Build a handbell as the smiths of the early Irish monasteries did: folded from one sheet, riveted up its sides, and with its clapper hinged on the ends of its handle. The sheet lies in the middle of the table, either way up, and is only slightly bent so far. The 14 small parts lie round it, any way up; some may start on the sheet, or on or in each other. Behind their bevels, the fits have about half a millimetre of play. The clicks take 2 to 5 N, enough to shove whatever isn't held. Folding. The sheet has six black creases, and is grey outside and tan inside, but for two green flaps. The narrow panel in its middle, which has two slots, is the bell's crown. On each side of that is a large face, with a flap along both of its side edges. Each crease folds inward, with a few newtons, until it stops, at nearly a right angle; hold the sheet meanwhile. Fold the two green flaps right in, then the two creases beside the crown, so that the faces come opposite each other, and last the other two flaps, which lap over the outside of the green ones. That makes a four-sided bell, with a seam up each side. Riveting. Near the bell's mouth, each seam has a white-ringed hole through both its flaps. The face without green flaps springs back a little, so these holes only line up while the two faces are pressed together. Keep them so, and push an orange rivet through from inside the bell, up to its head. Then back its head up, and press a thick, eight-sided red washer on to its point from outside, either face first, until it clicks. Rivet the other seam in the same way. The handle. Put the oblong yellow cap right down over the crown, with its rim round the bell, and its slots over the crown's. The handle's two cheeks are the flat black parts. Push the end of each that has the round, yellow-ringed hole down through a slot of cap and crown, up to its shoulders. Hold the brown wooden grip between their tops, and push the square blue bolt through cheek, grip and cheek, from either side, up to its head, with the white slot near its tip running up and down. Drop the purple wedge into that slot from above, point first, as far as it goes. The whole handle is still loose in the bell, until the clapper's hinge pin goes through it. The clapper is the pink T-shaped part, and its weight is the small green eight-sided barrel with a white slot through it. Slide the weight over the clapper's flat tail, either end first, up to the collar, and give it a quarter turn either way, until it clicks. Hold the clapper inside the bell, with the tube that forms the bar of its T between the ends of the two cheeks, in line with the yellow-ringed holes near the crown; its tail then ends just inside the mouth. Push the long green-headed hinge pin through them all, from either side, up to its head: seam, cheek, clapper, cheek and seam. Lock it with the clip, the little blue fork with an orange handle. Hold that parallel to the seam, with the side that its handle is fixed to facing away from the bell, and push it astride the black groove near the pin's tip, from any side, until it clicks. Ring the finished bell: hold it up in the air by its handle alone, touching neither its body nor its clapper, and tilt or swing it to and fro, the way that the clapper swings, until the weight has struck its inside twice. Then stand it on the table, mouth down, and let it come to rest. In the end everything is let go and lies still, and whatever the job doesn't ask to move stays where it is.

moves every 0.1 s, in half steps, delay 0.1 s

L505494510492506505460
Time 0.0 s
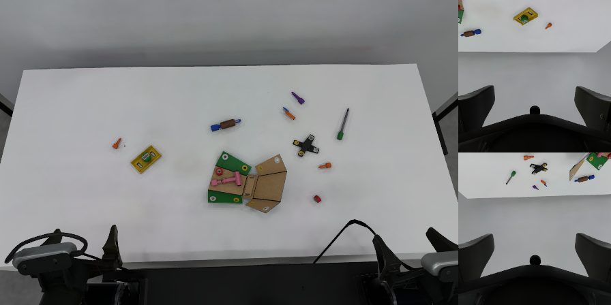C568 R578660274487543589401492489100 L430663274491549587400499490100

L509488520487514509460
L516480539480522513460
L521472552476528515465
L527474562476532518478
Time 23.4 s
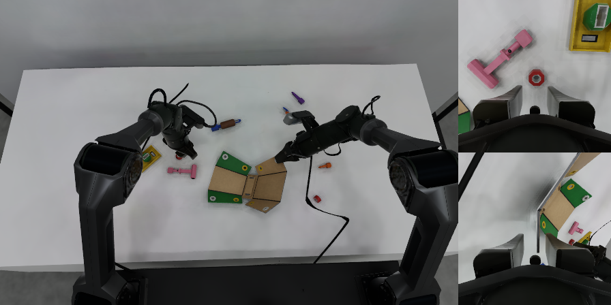C568 R531718334436577498431441458025 L460732345502600506427497568030

L535442494511510498500
L535438489511512498500
L543430489512514496500
L533444493511510498500
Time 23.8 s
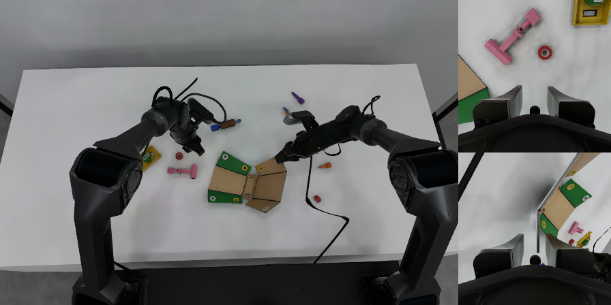C568 R531718334436577498431441458025 L467722345505599513431494572030

L533444490511510498500
L536440485511512498500
L543430485515514495500
L531444489511510498500
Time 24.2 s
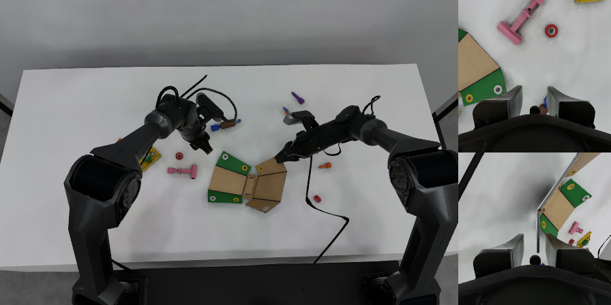C568 R531718334436577498431441458025 L475713345508598520436490576030

L529444485512510496500
L531438482512512496500
L538428477515514495500
L530444483512512496500
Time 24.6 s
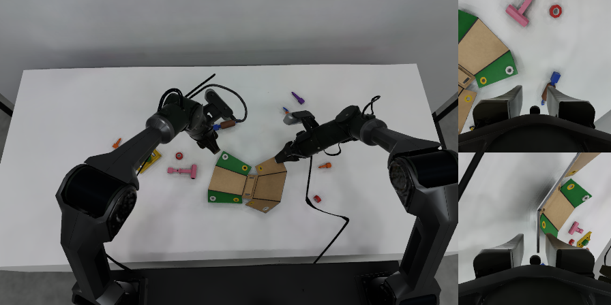C568 R531718334436577498431441458025 L481704343513596526440487579030

L528444478512512496500
L525444476512512496500
L528442475512512496500
L525446480512510496500
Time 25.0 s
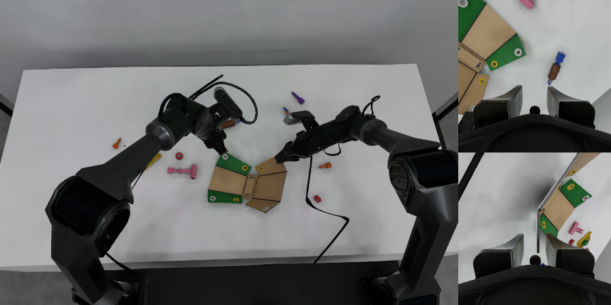C568 R531718334436577498431441458025 L488695340518593531445483582030

L511464486508506498500
L506472487508506498500
L504476486506506499500
L504476486506506499500
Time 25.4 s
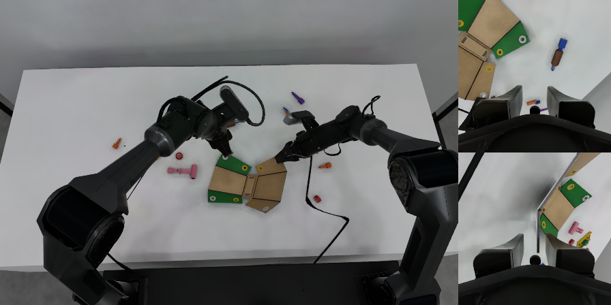C568 R531718334436577498431441458025 L491689338522591535447481583030

L505476489506504499500
L502478489506504499500
L502480489506504499500
L502480489504504500500
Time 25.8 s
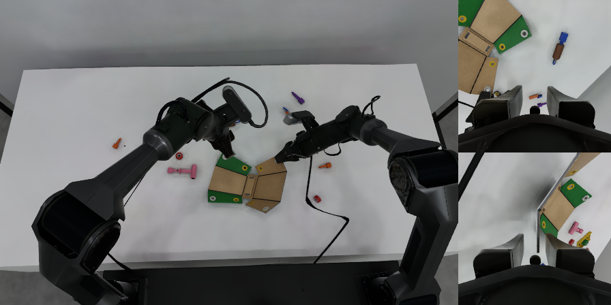C568 R531718334436577498431441458025 L493686337524590536449480583030

L502480489504504500500
L498486492
L493490496
L492494497
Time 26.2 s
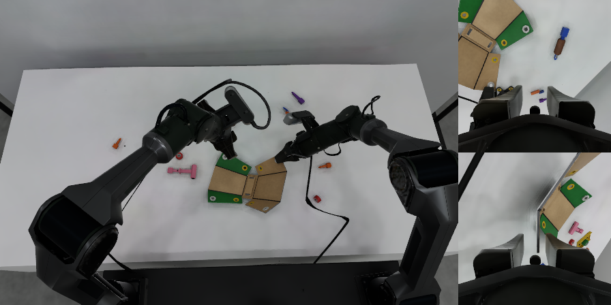C568 R531718334436577498431441458025 L495684336526589537450479584030

L492494497
L492494497
L492494497
L492496497
L495498497
L495500497
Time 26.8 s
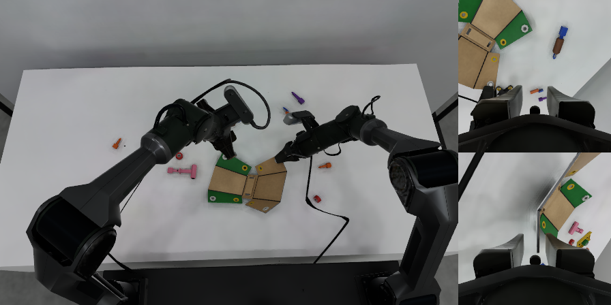C568 R531718334436577498431441458025 L494683336526589538450478584030

L497502498
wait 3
R485512497497500501500 L497500498495494497491
R468522494 L495500497493488493491
R466526494 L494500494484478488500
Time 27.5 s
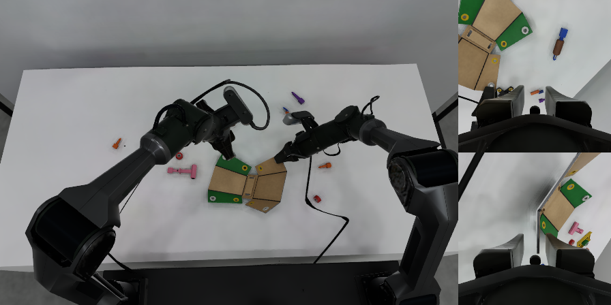C568 R530719334436577497431440459025 L494683335525589538450479584024

R471526498 L497498491479468482500
R482522505 L498496489475462479500
R488516507 L501492491475460477500
R495510508 L505486492476460475500
